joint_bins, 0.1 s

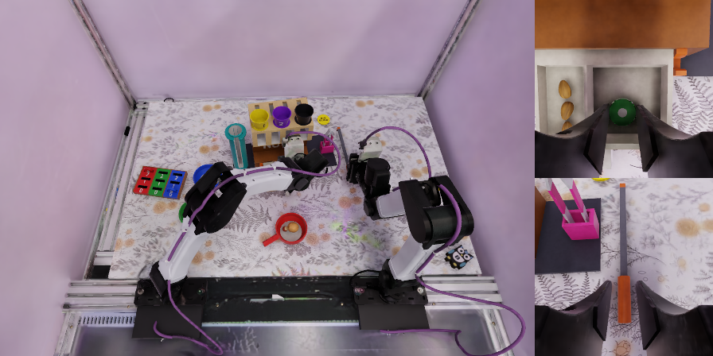R joints 8 97 25 52 2 3, 399 -253 63, 93 10 -35, 9 -100 -3, 29. L joints -53 130 94 -29 -39 -51, 372 -43 33, 71 10 -70, 13 -99 -1, 29. Camera -180 15 967, 50 2 -86, 0 -100 -2

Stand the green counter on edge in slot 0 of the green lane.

128 128 128 128 128 128 87 127 128 125 136 122 130 0
